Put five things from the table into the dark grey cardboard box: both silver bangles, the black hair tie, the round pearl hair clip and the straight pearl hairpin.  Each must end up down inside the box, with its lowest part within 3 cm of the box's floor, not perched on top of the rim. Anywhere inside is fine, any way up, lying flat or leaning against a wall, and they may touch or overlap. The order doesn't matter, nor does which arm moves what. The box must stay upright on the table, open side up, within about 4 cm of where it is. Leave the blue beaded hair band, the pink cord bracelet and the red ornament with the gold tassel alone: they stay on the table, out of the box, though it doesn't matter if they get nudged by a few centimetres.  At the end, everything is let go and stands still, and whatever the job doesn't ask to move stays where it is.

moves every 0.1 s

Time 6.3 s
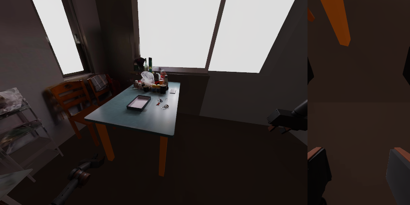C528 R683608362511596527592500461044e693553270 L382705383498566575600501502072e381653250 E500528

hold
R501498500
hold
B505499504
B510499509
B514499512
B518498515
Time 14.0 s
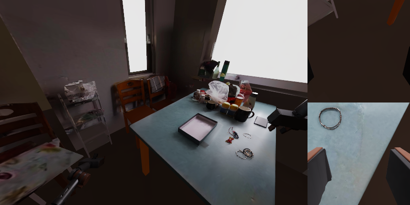C528 R682608364511595528592500461044e693553271 L381705383498566575600501502072e381654249 E500528

B520499517
B520499517
B520499517
B520499517
B520499517
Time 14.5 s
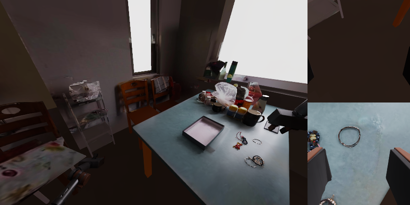C528 R680607364511595528592500461044e691553270 L379705382498566575600501502072e379653249 E500528

B515499513
B510500508
B505500505
hold
hold
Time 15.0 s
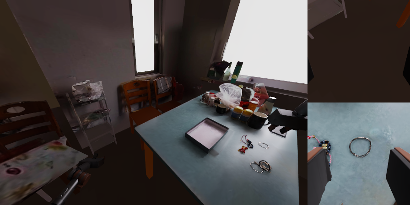C528 R682613361511595528592500461044e693558268 L382710381498566575600501502072e381658248 E500528

hold
hold
E296537
E296537
E338516
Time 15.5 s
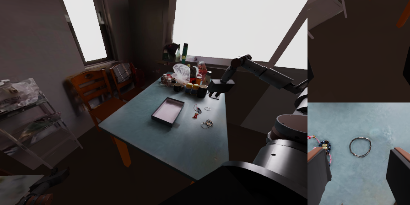C535 R619612421500595530600500499044e665557339 L334709324469566569591501540072e385658201 E476535

E409502
E474500
hold
hold
R501504501498500499500e497501502
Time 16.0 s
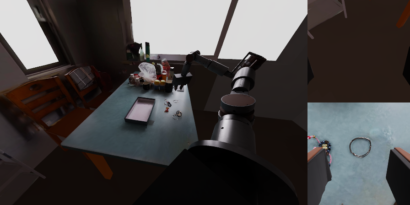C536 R555607447491596528595500530044e622552384 L313704267449566556575501567072e399652165 E459536

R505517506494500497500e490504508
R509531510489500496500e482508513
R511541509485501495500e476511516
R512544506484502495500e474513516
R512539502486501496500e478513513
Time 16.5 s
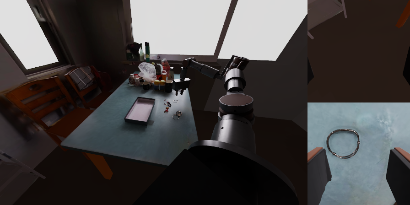C536 R560623451498600508596499529044e614556390 L313704267449566556575501567072e399652165 E459536

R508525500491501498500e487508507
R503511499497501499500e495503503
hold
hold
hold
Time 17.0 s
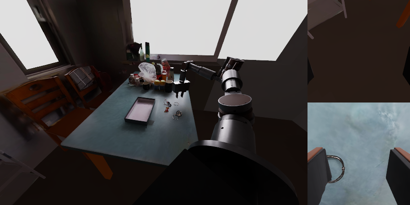C536 R562629451500600500596500528044e610558392 L313704267449566556575501567072e399652165 E459536

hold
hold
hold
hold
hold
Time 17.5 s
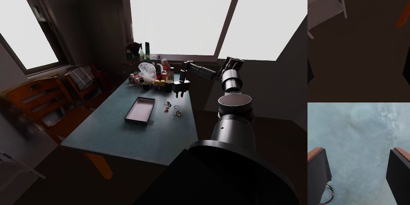C536 R562629451500600500596500528044e611558392 L313704267449566556575501567072e399652165 E459536

hold
hold
R499498496e502499499
R496496485e509495495
R494494472501499500500e517491490
R494494461e522489487
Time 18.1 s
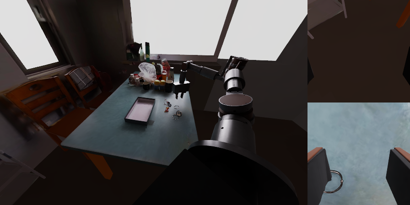C536 R559628442500600501596500529044e615556389 L313704267449566556575501567072e399652165 E459536

R496495454e524489485
R499497457499500500500e520490486
R501499471e513493491
R501500488e505496496
R501500498
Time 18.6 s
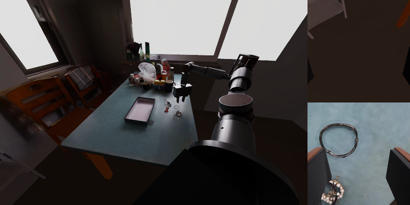C536 R559627427500600500596500529044e622553384 L313704267449566556575501567072e399652165 E459536

hold
hold
hold
R500511501e499501501
R500534502e497502502
R502537501e497502502
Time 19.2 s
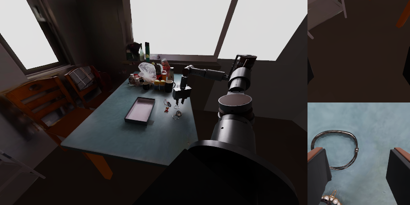C536 R558633428499600501596500528044e622553384 L313704267449566556575501567072e399652165 E459536

R503520499e498501501
R501504500
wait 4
R500501500
R499502500
hold
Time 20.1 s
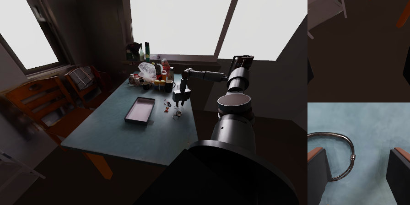C536 R559638428500600501596500528044e621553385 L313704267449566556575501567072e399652165 E459536

R499501500
R499501500
R499501500
R499501500
R500501500
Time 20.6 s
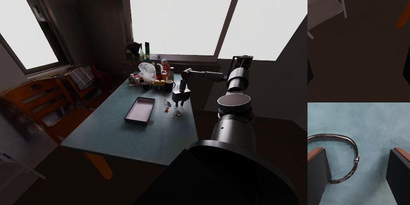C536 R558639428500600501596500529044e621554385 L313704267449566556575501567072e399652165 E459536

R500501500
R500501500
R500501500
R501501500
R501501500
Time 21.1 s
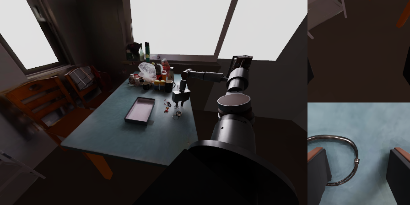C536 R558640428500600501596500529044e621554385 L313704267449566556575501567072e399652165 E459536

R500501500
R500501500
R500500500
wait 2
R501498500
R501497500
hold
R500500500500500500460
R500501499500500500460
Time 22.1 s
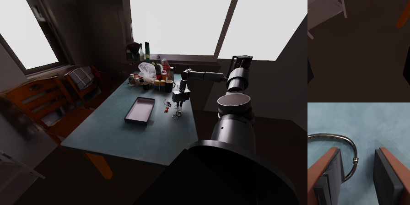C536 R558640428500600500596500529014e621554385 L313704267449566556575501567072e399652165 E459536

R500500500500500500477
hold
hold
hold
R500494500
R500487500
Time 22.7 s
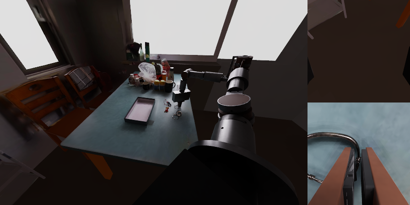C536 R558639428500600500596500529004e621554385 L313704267449566556575501567072e399652165 E459536

R494474499
R488463498
R477458497
R470457496
R482476498
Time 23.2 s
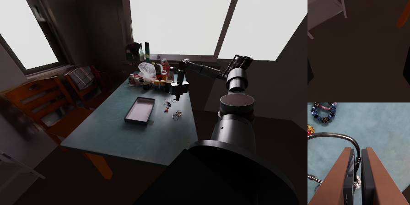C536 R549620426500600500596500529004e616555388 L313704267449566556575501567072e399652165 E459536

R493493500
hold
hold
hold
R495500503e495501503
R481500510501503500496e483505510
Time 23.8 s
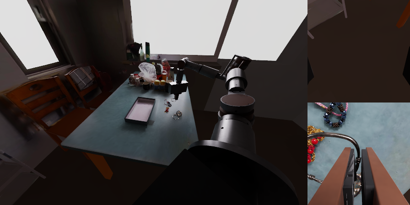C536 R547619427500600501596500528004e612556390 L313704267449566556575501566072e399652165 E459536

R463500517502506501496e467510517
R445500520502507502496e451514522
R432501518502509502496e438517523
R423502512501510502496e428517520
R419502504499510501496e422515514
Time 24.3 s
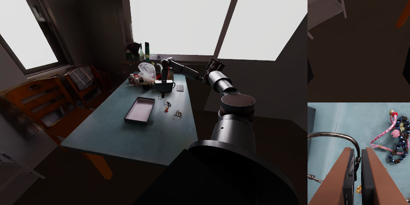C536 R520621436499600504599501512004e588563399 L313704267449566556575501567072e399652165 E459536

R422502495498510500496e423512507
R426503487498509500496e427510500
R437503483498508500496e439507495
R453502483498506499496e453505494
R472501488498503499496e471502495
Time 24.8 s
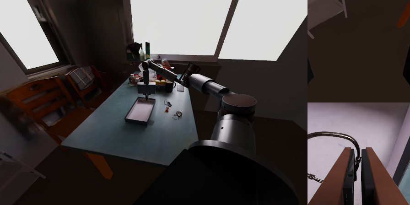C536 R484622430501600500600499495004e553568400 L313704267449566556575501567072e399652165 E459536

R488500494e489501498
R498499499
hold
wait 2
R500516500e503506500
R499546501e507518499
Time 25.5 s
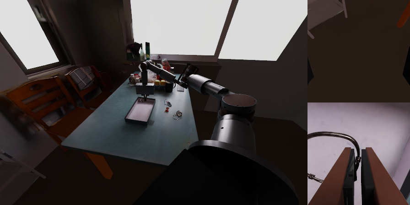C536 R482627430499600500600501494004e550569399 L313704267449566556575501567072e399652165 E459536

R502553499e507520499
R503528498e505510499
R502507499
hold
hold
hold
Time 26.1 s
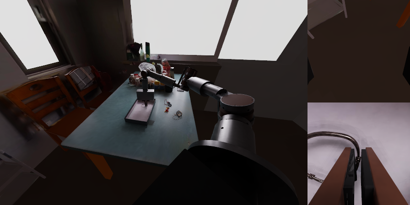C536 R483638429501600500600499494004e552574399 L313704267449566556575501567072e399652165 E459536

R500499500500500500540
R500499500500500500540
R500500500500500500540
R500500500500500500516
hold
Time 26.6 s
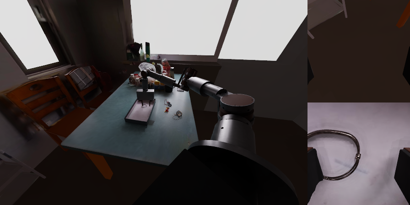C536 R483638429501600500600499494058e552573399 L313704267449566556575501567072e399652165 E459536

hold
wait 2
R500483500
R500467500
R507457497
R515453493
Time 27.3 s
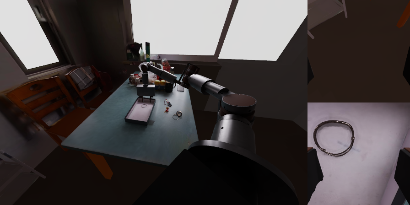C536 R486624428501600499600499494058e553569399 L313704267449566556575501567072e399652165 E459536

R510472497
R502491500
hold
hold
hold
R504500501501500501500e506500501
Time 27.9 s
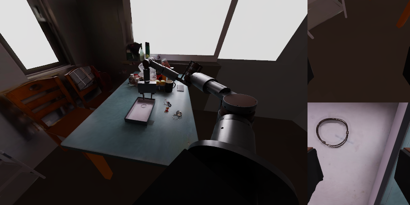C536 R487619427500600500600500494058e558566400 L313704267449566556575501567072e399652165 E459536

R516501504502501501500e521500503
R532503507503502502500e539499503
R547505506503502502500e557497502
R559506500503502502500e568494498
R569507491503503501500e578490491
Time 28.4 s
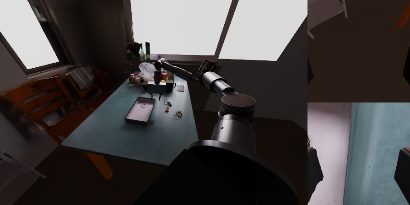C536 R508621428496600506600505491058e582564400 L313704267449566556575501567072e399652165 E459536

R575509480501503499500e580485483
R575509468e577481476
R572508459498503498500e572478470
R566507454497504497500e561477467
R554505455497503497500e550478468
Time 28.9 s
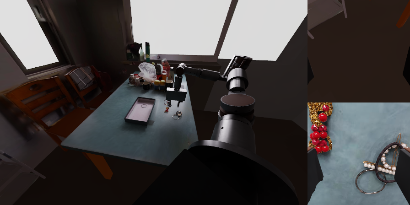C536 R542626411499600504599502487058e616555388 L313704267449566556575501567072e399652165 E459536

R539502463497502498500e535483474
R523501477e521487484
R511502491e508494493
R503500498
hold
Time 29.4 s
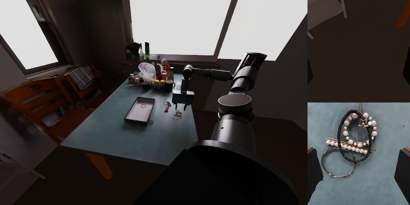C536 R552626400500600501599500485058e626550381 L313704267449566556575501567072e399652165 E459536

hold
hold
R498512496e498501501
R496534488499499500500e496502503
R497537484499498500500e496502503
R501520489e498501502
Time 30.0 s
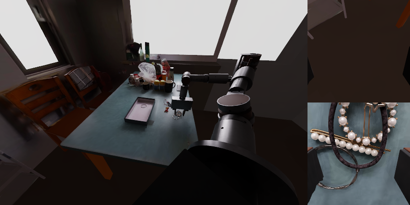C536 R551636396500600500599500486058e625551381 L313704267449566556575501567072e399652165 E459536

R501504497
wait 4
R500500500
R499501501
R499502501
R499502501
hold
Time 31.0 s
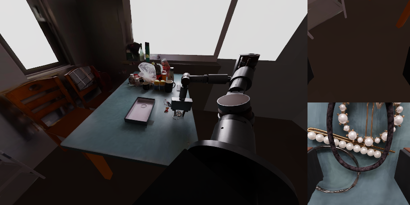C536 R551638396500600500599500487058e625551382 L313704267449566556575501567072e399652165 E459536

R500501500
hold
R500501500
hold
R500501500
hold
R500501500
R500501500
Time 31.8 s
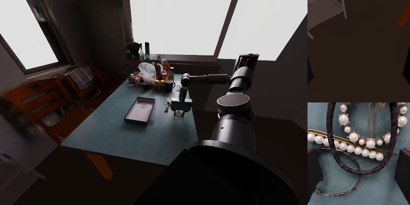C536 R550639396500600500599500487058e625551382 L313704267449566556575501567072e399652165 E459536

R501501500
R500500500
hold
R500499500
R501498500
R501498500
hold
R500499500500500500460
R500499500500500500460
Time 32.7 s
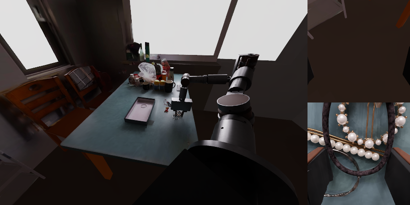C536 R551639396500600500599500487042e625551382 L313704267449566556575501567072e399652165 E459536

R500500500500500500460
R500500500500500500460
R500500500500500500460
R500494500
R500487500
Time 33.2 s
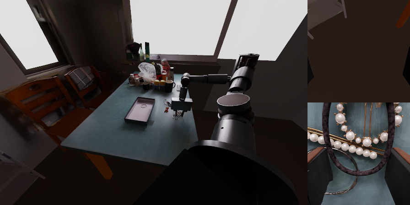C536 R551638396500600500599500487042e624551383 L313704267449566556575501567072e399652165 E459536

R494474501
R488463502
R479461505
R470461507
R480477504
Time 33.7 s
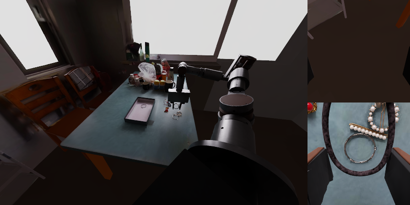C536 R542620398500600500599500487042e618554387 L313704267449566556575501567072e399652165 E459536

R492493502
R500500500
hold
hold
R495500503e495502503
R481500512501501501490e482506510
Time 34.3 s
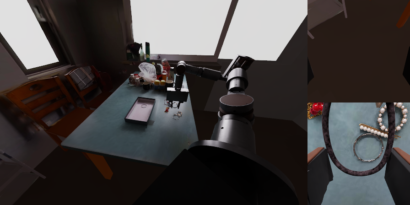C536 R540619399500600501599500486042e614555389 L313704267449566556575501567072e399652165 E459536

R463500521502502502490e466512519
R447500526502503502490e449517524
R434500525502504502490e435520525
R427501519501505501490e426520521
R422502510499505501490e420520515
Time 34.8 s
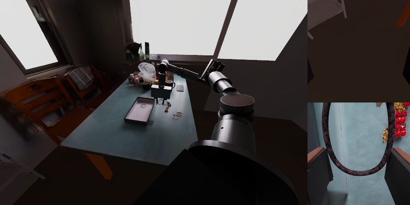C536 R509620411498600504598503478042e585564399 L313704267449566556575501567072e399652165 E459536

R423502501498504500490e420518507
R430504493498504499490e425515500
R443504487498503499490e438511495
R458503486498502499490e453508493
R474502490498502499490e471504494
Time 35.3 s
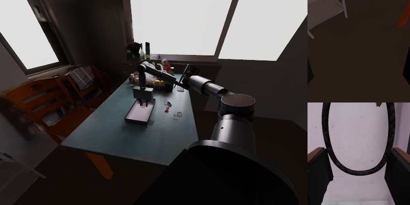C536 R479622407500600500596500472042e553571399 L313704267449566556575501567072e399652165 E459536

R490501495e488501497
R498499499
hold
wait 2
R499516500e503505500
R500546501e508514499
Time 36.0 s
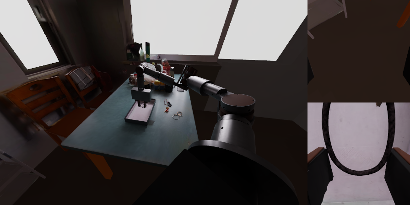C536 R476627407499600500596501471042e551572399 L313704267449566556575501567072e399652165 E459536

R502551500e509516499
R504527499e505508499
R502505499
hold
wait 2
R500500500500500500519
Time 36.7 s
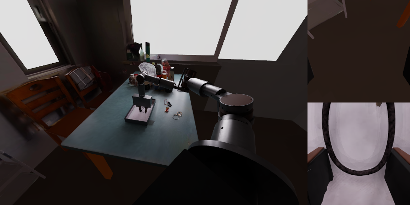C536 R478638407501600500596499471043e553576398 L313704267449566556575501567072e399652165 E459536

R500500500500500500519
R500500500500500500515
hold
hold
hold
R500483500
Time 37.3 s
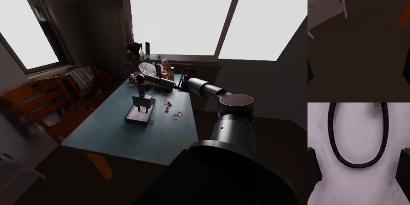C536 R478637407501600500596499471060e553575398 L313704267449566556575501567072e399652165 E459536

R500467500
R507457500
R517454500
R512472501
R502492501
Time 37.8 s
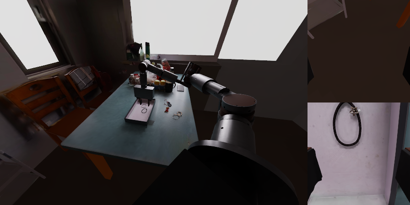C536 R482619407500600500596500470060e556568400 L313704267449566556575501567072e399652165 E459536

hold
hold
hold
R505500502e505499501
R518503508501500501500e520499503
R536507515501502501500e540497504
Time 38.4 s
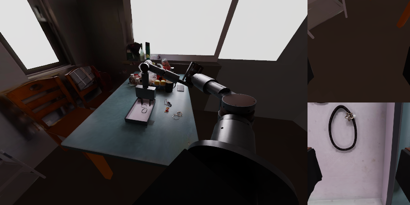C536 R487620409499600501595501470060e562567400 L313704267449566556575501567072e399652165 E459536

R553509518501503501500e557495502
R566510517501503501500e570491498
R577511512501504500500e578487491
R582509504501505499500e581482483
R582507495500505498500e578478476
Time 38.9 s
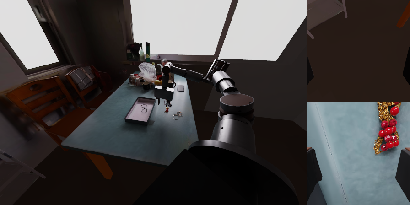C536 R523625414498600502593503464060e598561396 L313704267449566556575501567072e399652165 E459536

R579504488499504498500e572476470
R570502482499504499500e563475466
R558501480499504499500e551477467
R541498483499503499500e535482474
R525499489e519487484
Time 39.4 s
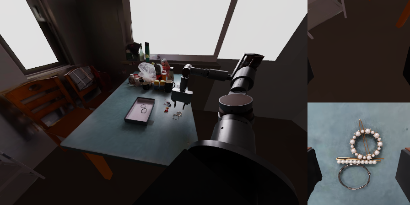C536 R553626405500600501591500458060e625551382 L313704267449566556575501567072e399652165 E459536

R512501495e508494493
R502500499
hold
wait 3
R499513501500501500500e499500501
R499537501e497502503
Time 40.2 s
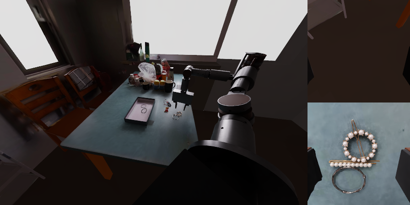C536 R553631405500600501591501458060e626550381 L313704267449566556575501567072e399652165 E459536

R501542498e496502503
R502521497e498501502
R502505499
hold
hold
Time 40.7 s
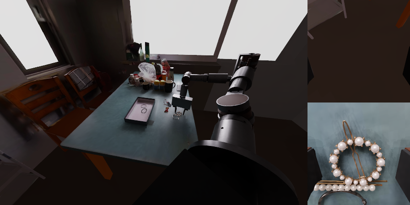C536 R554639404500600500591500458060e625550381 L313704267449566556575501567072e399652165 E459536

hold
R500501500500501500460
R500502500500501500460
R500501500500500500460
R500500500500500500460
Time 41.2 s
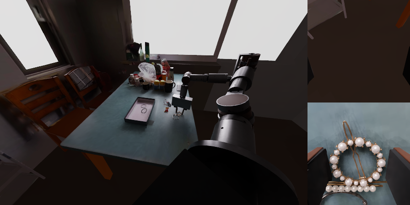C536 R554639404500600500590500457043e625550382 L313704267449566556575501567072e399652165 E459536

R500492500500500500460
R500485500
R493473501
R487463501
R477460503
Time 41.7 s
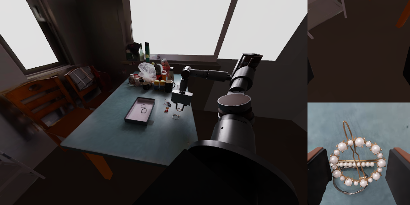C536 R551627405502600500590498457043e624551383 L313704267449566556575501567072e399652165 E459536

R470461504
R480478503
R492494501
hold
hold
